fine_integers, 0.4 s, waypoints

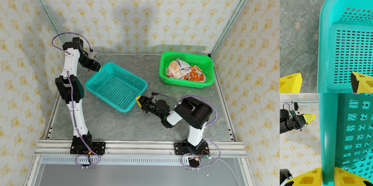R 271 15 106, 58 81 -12, -7 -10 -99, 14. L 487 302 143, 18 -34 -92, -50 -84 22, 60. Camera -168 2 956, 50 0 -87, 0 -100 0
27119,1464,10632,-16290,5192,-4652,1382,48707,30209,14269,27325,-6933,3835,5994

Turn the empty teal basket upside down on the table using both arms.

26777,1509,10613,-16765,4629,-4007,0,48709,30237,14269,27344,-6937,3833,6019
